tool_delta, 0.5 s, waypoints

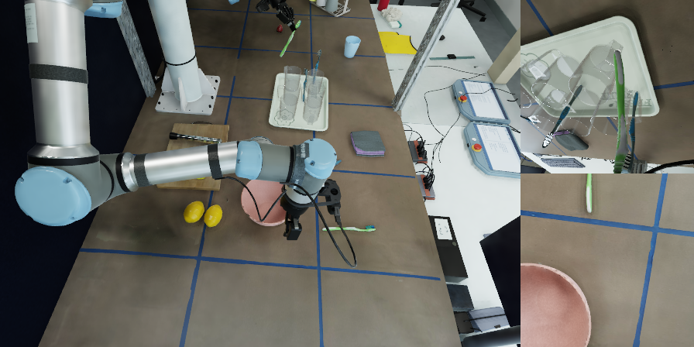R 78 767 371, -12 99 4, 5 5 -100, 88. L 155 733 1302, 53 66 -53, 49 27 83, 6. Camera 985, 1 82 57, 100 -1 0

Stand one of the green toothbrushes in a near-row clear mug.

R500500500500500500501 L499440502507465544494
